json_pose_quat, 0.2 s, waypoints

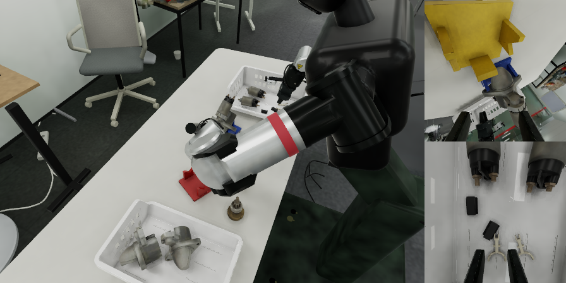R 215 -423 74, 25 3 -97, 12 -99 0, 26. L 368 15 140, 20 -71 -68, 87 -19 46, 56. Camera 41 691 913, 31 -61 -73, -89 -45 0
{"right": {"position": [0.215, -0.423, 0.074], "rotation": [0.008, -0.990, -0.058, -0.128], "gripper": 0.026}, "left": {"position": [0.368, 0.015, 0.140], "rotation": [0.383, 0.762, 0.507, -0.126], "gripper": 0.056}}

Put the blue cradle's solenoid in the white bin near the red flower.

{"left": {"position": [0.387, -0.026, 0.151], "rotation": [0.347, 0.739, 0.552, -0.168]}}
